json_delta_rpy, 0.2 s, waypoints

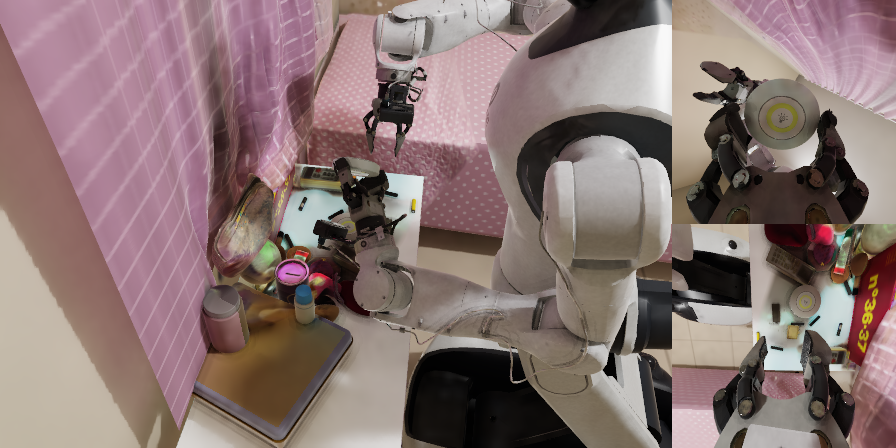R 324 -201 196, -2 51 -86, 99 14 6, 48. L 352 -52 263, 42 -80 43, 46 59 66, 95. Camera 174 754 936, 19 -68 -71, -97 -26 -1

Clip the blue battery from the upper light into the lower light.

{"right": {"position": {"x": 10.8, "y": 53.7, "z": 90.6}, "rotation": {"roll": 11.8, "pitch": -5.7, "yaw": 7.5}}, "left": {"position": {"x": -0.3, "y": -0.1, "z": 0.4}, "rotation": {"roll": 0.9, "pitch": -0.1, "yaw": 0.1}, "grip": 0.50}}
